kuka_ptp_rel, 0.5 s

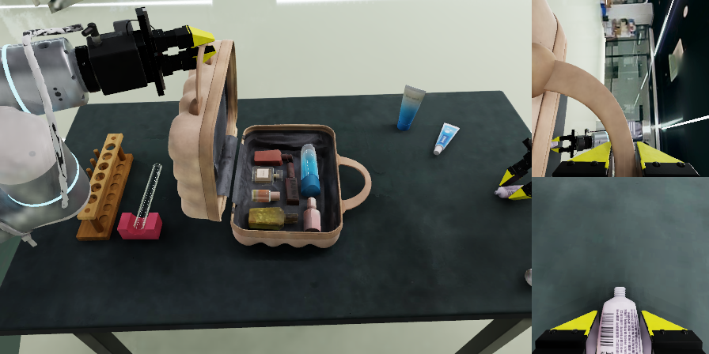R joints 22 -29 -41 96 -1 31 -110, 630 -506 20, -6 49 -87, 99 13 0, 29. L joints 58 -50 -71 122 13 75 -12, 649 123 376, 35 -94 -2, -2 -3 100, 14. Camera 99 20 699, 65 2 -76, 0 -100 -3

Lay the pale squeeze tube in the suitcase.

R: PTP_REL {A1 7.02, A2 5.28, A3 -0.38, A4 3.12, A5 -3.67, A6 -3.16, A7 6.74}
R: GRIP(0.0)
L: GRIP(0.0)
